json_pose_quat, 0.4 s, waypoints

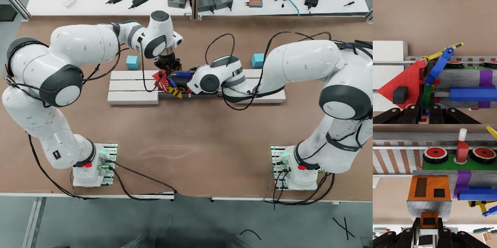R 415 -42 219, 70 3 -72, -3 100 1, 29. L 420 133 188, -1 0 -100, 1 -100 0, 12. Camera -248 14 1157, 36 2 -93, 1 -100 -2
{"right": {"position": [0.415, -0.042, 0.219], "rotation": [0.376, -0.009, 0.927, 0.011], "gripper": 0.029}, "left": {"position": [0.420, 0.133, 0.188], "rotation": [0.000, 1.000, 0.007, -0.004], "gripper": 0.012}}

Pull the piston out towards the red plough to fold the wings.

{"right": {"rotation": [0.376, -0.009, 0.927, 0.010]}, "left": {"position": [0.420, 0.145, 0.189], "rotation": [-0.006, 1.000, 0.007, 0.001], "gripper": 0.000}}
